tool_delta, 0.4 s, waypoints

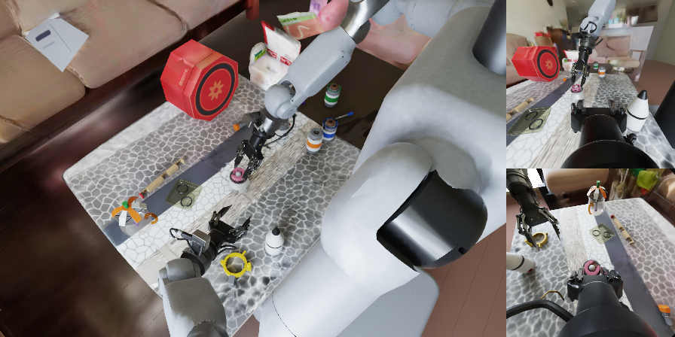R -44 920 636, -43 86 -27, -53 0 85, 49. L -38 900 474, 47 37 80, 87 0 -50, 70. Camera 992, 0 82 58, 100 0 0

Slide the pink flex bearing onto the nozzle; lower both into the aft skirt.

R499500501500500500464 L500500500
